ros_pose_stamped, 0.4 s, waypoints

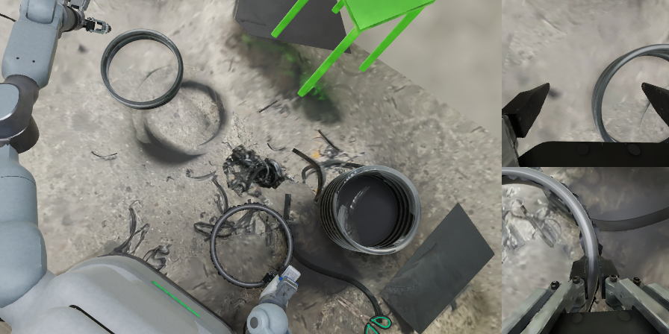R 266 -205 71, 42 6 -91, -1 -100 -7, 12. L 542 688 156, 34 7 -94, 34 -94 5, 101. Camera 292 -72 1563, 12 8 -99, 57 -82 0
right_pose: {position: {x: 0.2663, y: -0.2048, z: 0.0712}, orientation: {x: -0.976, y: 0.011, z: -0.213, w: 0.035}}
right_gripper: {position: 0.0116}
left_pose: {position: {x: 0.5417, y: 0.6881, z: 0.1563}, orientation: {x: -0.969, y: -0.175, z: -0.175, w: 0.007}}
left_gripper: {position: 0.1011}

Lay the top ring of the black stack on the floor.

right_pose: {position: {x: 0.2639, y: -0.2003, z: 0.0214}, orientation: {x: -0.976, y: 0.008, z: -0.214, w: 0.027}}
right_gripper: {position: 0.0000}
left_pose: {position: {x: 0.5422, y: 0.6873, z: 0.1564}, orientation: {x: -0.969, y: -0.174, z: -0.175, w: 0.008}}
left_gripper: {position: 0.1014}
